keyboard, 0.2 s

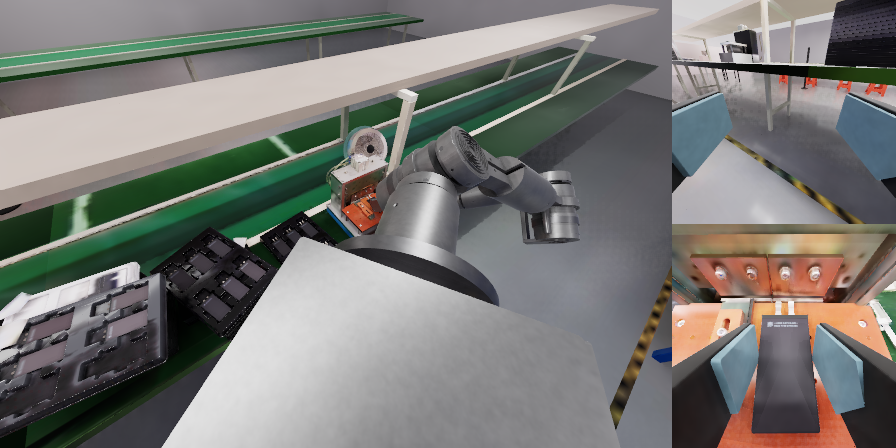R 173 639 669, -40 71 58, 83 0 56, 41. L -447 808 -306, -92 2 39, 39 -1 92, 82. Base. Head -67 50. Camera 784, 1 76 65, 100 -1 0

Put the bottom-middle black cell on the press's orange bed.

R> d1 f3 w1 x6
